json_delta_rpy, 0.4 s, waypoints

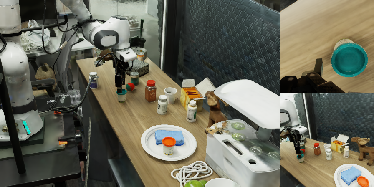R 443 109 73, 0 0 -100, 37 93 0, 73. Camera 229 -1097 745, 22 84 -50, 97 -24 1

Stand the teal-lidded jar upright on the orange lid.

{"arm": {"position": {"x": -0.5, "y": 0.1, "z": -20.8}, "rotation": {"roll": 0.0, "pitch": 0.2, "yaw": 0.1}, "grip": 0.88}}
